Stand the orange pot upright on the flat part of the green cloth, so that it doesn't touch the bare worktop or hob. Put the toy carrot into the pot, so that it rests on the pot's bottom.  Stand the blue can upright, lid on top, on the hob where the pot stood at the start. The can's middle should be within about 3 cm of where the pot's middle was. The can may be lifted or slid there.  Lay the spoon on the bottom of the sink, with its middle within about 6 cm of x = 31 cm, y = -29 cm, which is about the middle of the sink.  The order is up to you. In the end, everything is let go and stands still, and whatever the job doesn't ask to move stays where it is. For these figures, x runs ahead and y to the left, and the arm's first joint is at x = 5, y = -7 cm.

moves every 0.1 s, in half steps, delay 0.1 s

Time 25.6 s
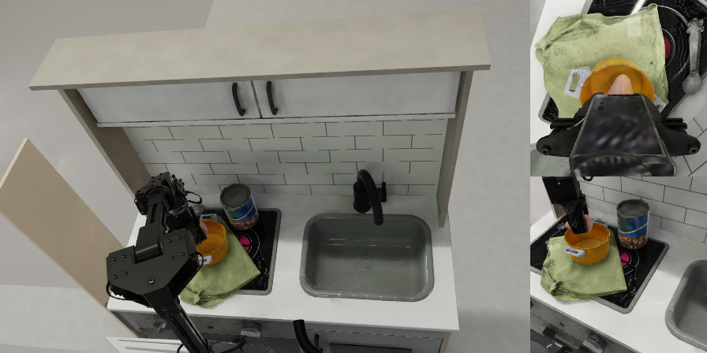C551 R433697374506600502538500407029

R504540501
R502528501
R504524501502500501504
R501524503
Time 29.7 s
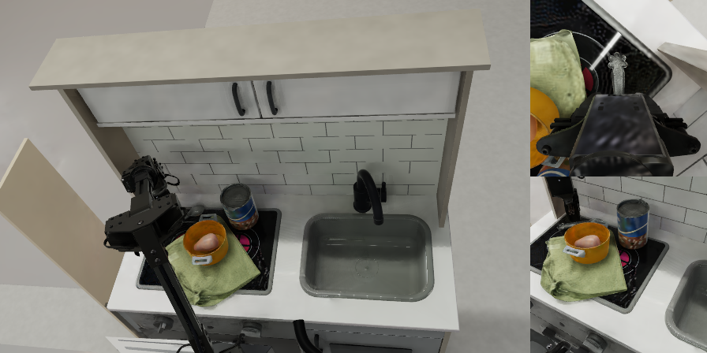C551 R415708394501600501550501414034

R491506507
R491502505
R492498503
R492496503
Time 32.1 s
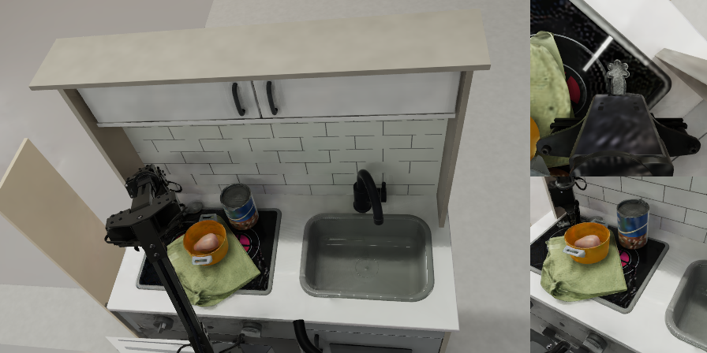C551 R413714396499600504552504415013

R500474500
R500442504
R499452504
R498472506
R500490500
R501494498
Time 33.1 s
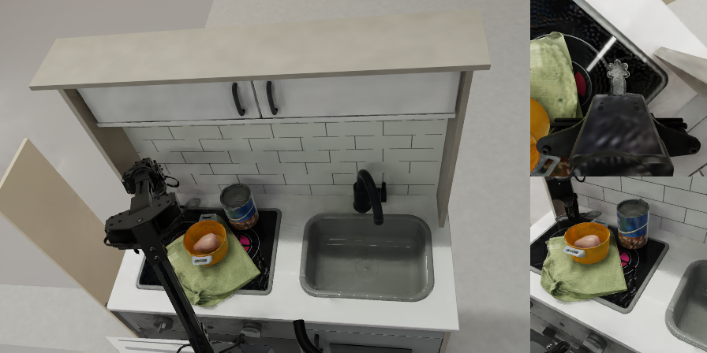C551 R413710395500600502552502414013

hold
hold
R511472494
R519448484
R539428466503502499490
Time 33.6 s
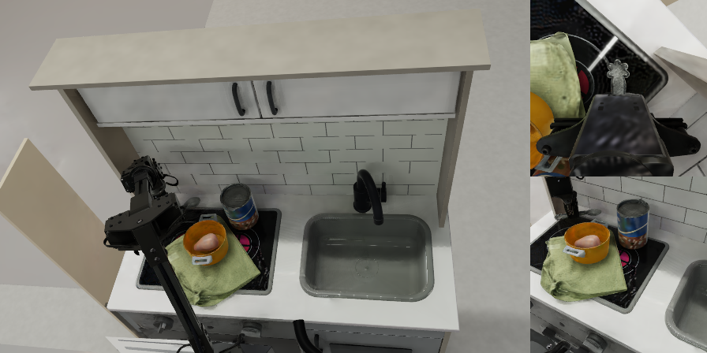C551 R414706395500600502552502415013

R557424448
R565444446498504499490
R561462455
R561476455498504499490
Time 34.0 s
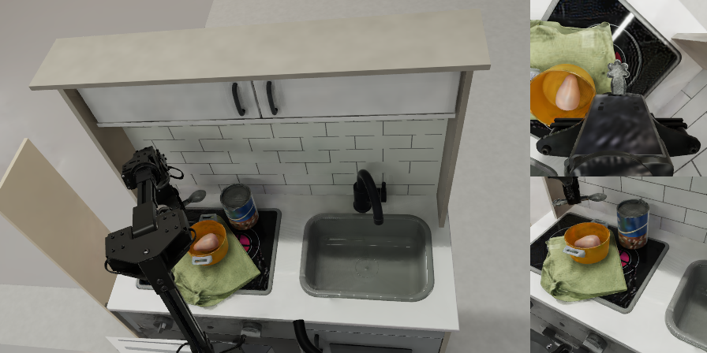C551 R423692386499600504551504414013

R540486469
R543490472501504498490
R555494466498504499490
R568492460
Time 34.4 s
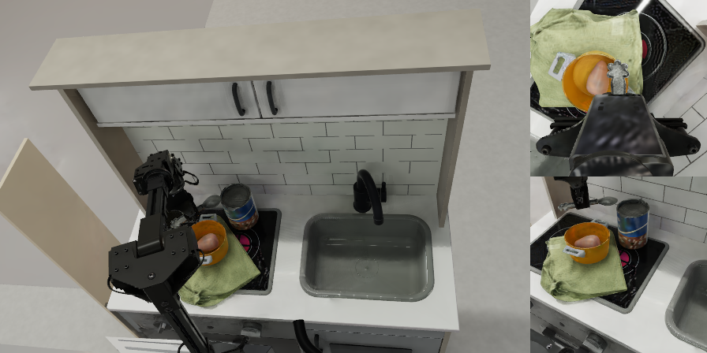C551 R432689380500600503550503413013

R547496474
R546500475501504498490
R559504470501504498490
R573504467500506500490
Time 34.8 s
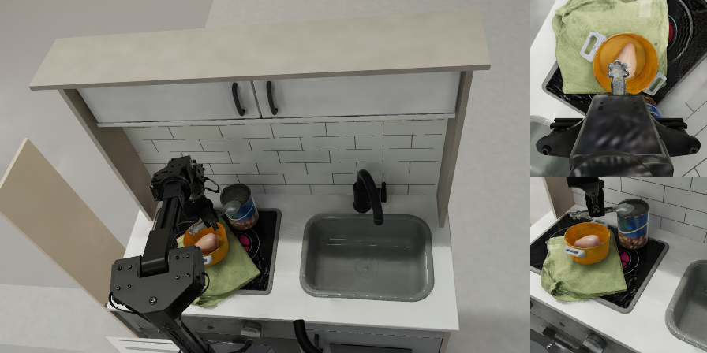C551 R442688374500600503549502413013

R547502480
R546508482501506498490
R558514480
R575516474501506498490
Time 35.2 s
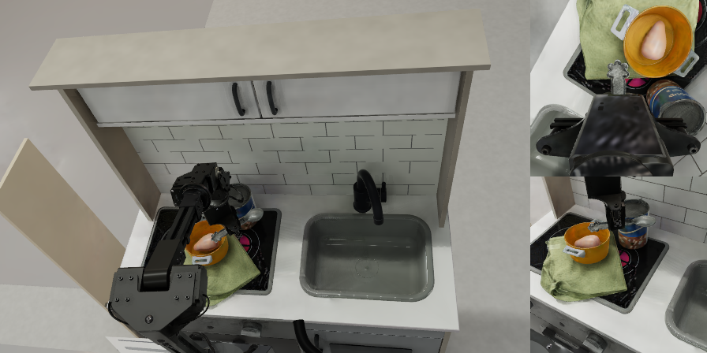C551 R453688369500600501547500412013

R549510485503506499490
R547516491504504500490
R560524489505502498490
R574530482503508499490
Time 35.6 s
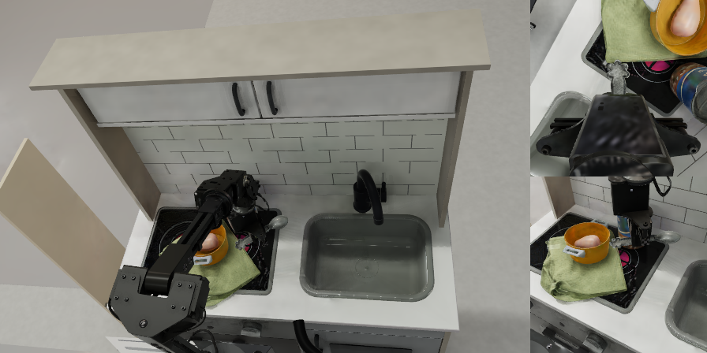C551 R464690365501600501546501411013

R548524489
R548524493
R559530498503502499490
R575534495501506498490
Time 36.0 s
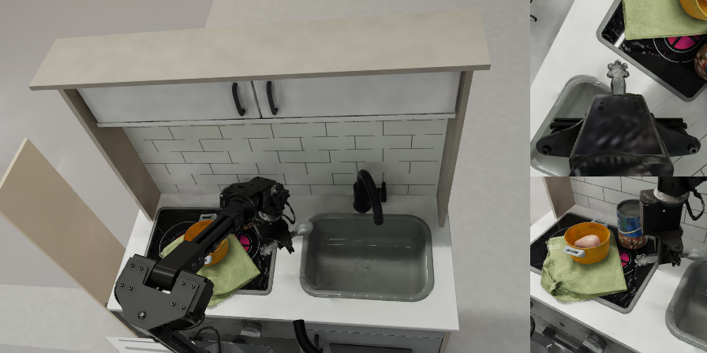C551 R475694363501600501545501411013

R550524498
R549526502503506497490
R558538501505504498490
R570546498503506497490
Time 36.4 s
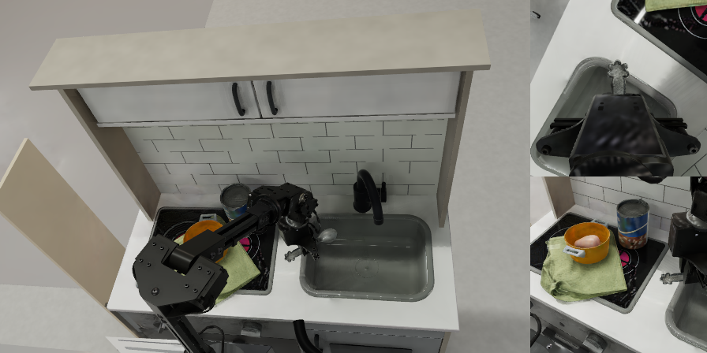C551 R485699361501600500543500410013

R546532499
R542536504
R549548507
R558560506503504499490
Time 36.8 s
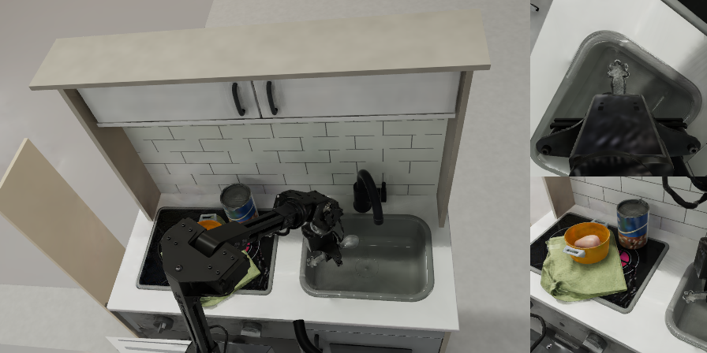C551 R494706361501600500541500409013

R540542503
R528544505
R526552506
R526554504
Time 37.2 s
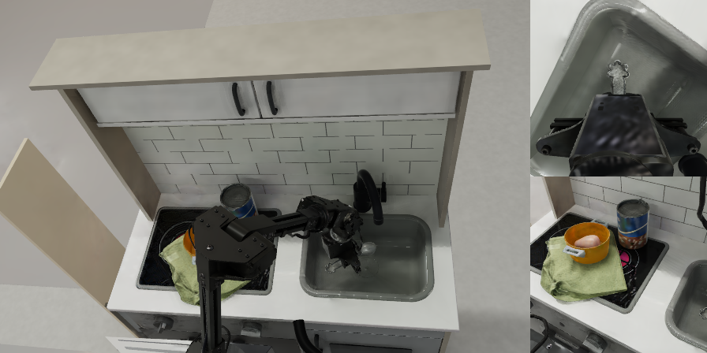C551 R501715362501600500540500409013

R523546503501504498490
R515526506
R509522504
R510524502504502495490
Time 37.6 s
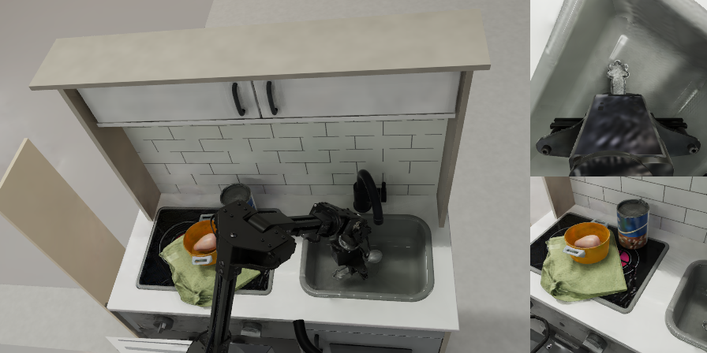C551 R503722362500600499540499408013

R507526503
R506522500
R506520500
R506514500
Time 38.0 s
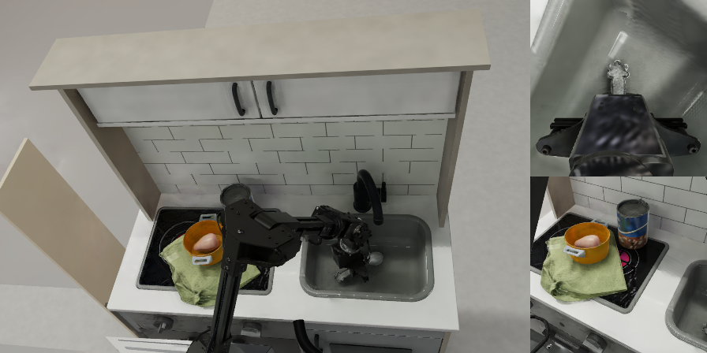C551 R504726363501600500540500408013

R506514500
R508516501
R506518502
R506514500503502499520
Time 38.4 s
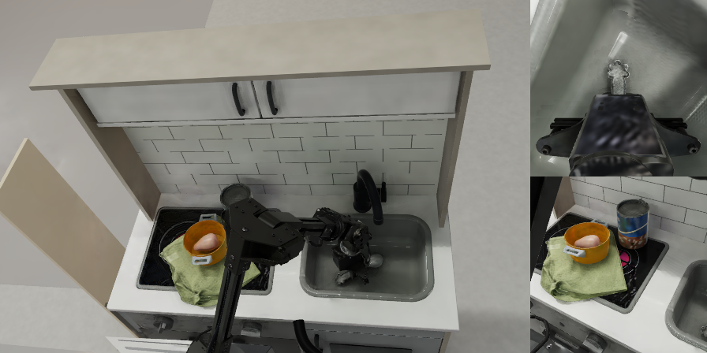C551 R504728362501600500540500408013

R508508501503502497520
R507504503503502497516
R506504502
R506504502
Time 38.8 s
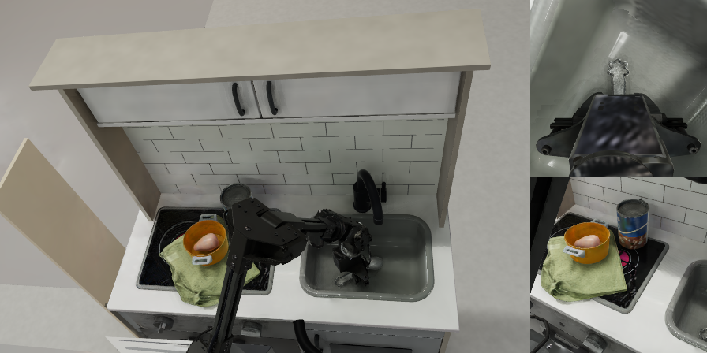C551 R504729362500600500540500408031

R506504502
R504502500
hold
hold
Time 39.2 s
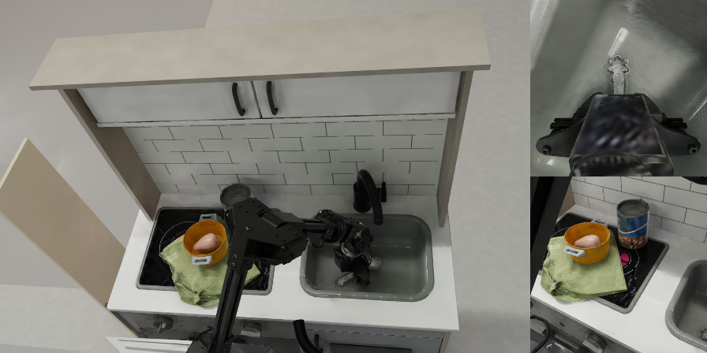C551 R505729362501600501539500408031

hold
hold
R500478500
R498454499
R490432492497500501525
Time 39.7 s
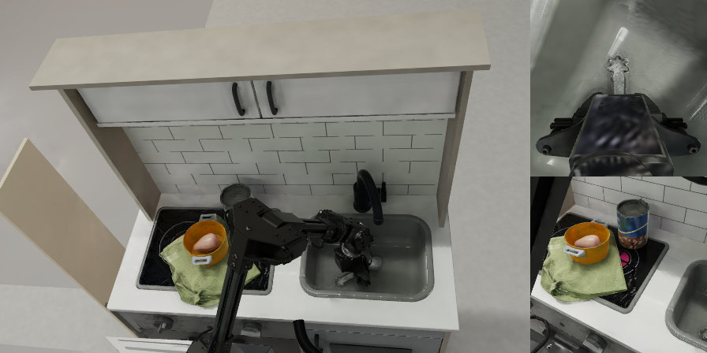C551 R505728363502600502539501408031

R487410490497500501525
R475420486497498501514
R463436479
R455446473
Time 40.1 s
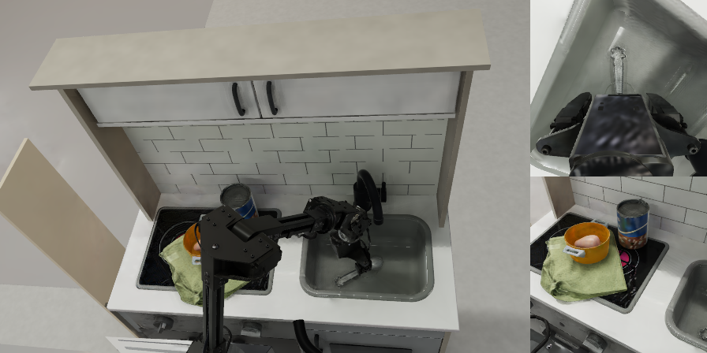C551 R504713362504600504539502408055

R455446471
R470466477
R485488488
R490500492
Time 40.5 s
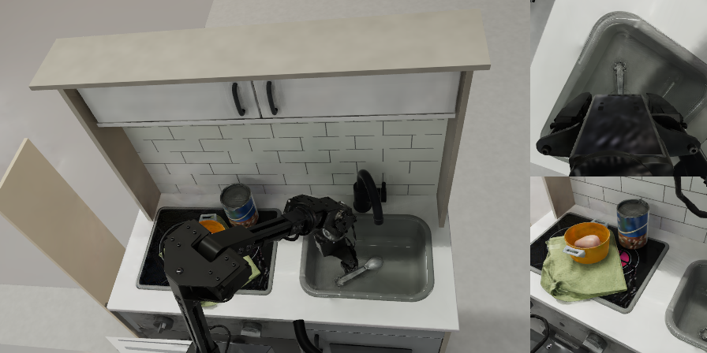C551 R499704359504600504539502408055

R488502491494500504500
R488502491494500504500
R490500492494498504500
R493500495
R494502498
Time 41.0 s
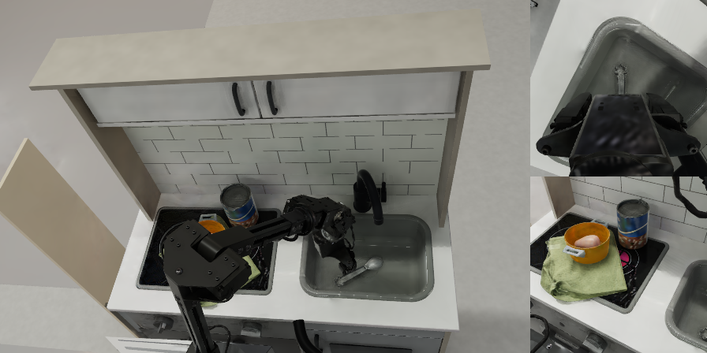C551 R498705358503600503539501408055

R496502499
hold
hold
hold
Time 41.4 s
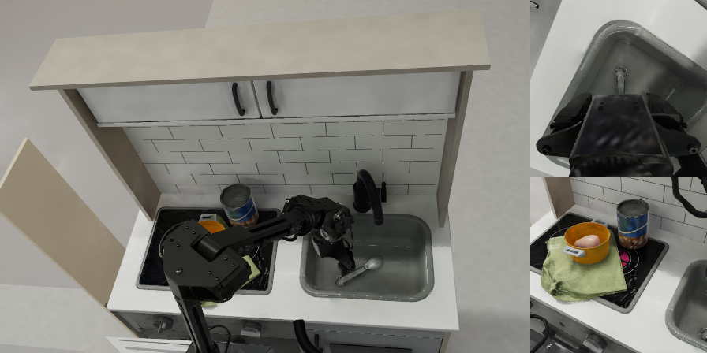C551 R497705358502600502539501408055

hold
hold
hold
hold
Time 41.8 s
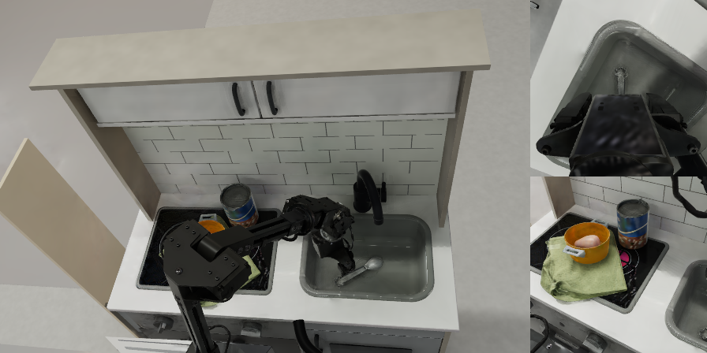C551 R497705358502600502539501408055

hold
hold
hold
hold
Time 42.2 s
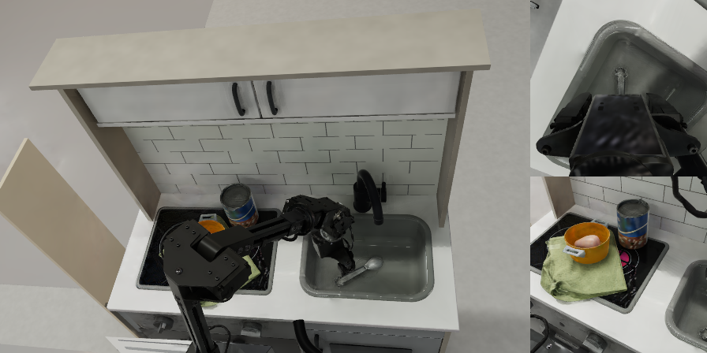C551 R497705358502600502539501408055

hold
hold
hold
hold
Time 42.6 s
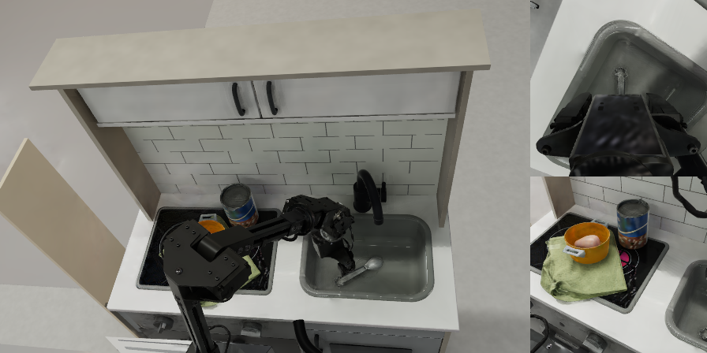C551 R497705358502600502539501408055

done
